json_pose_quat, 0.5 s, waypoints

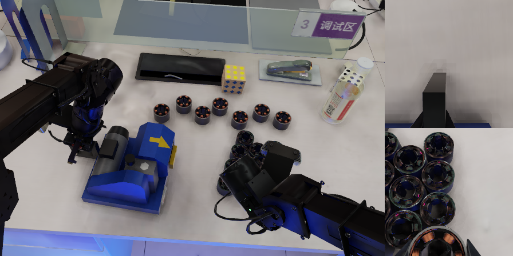R 301 -194 79, 57 -28 -77, -42 -91 2, 43. L 420 211 61, 6 31 -95, 98 -19 0, 14. Camera 3 -2 715, 58 -5 -82, -3 -100 4
{"right": {"position": [0.301, -0.194, 0.079], "rotation": [0.082, 0.920, -0.198, 0.329], "gripper": 0.043}, "left": {"position": [0.420, 0.211, 0.061], "rotation": [0.102, -0.761, -0.629, -0.122], "gripper": 0.014}}

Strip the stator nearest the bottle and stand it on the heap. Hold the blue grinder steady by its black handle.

{"right": {"position": [0.297, -0.186, 0.065], "rotation": [0.082, 0.920, -0.197, 0.330], "gripper": 0.031}, "left": {"position": [0.415, 0.200, 0.056], "rotation": [0.092, -0.767, -0.626, -0.101], "gripper": 0.000}}
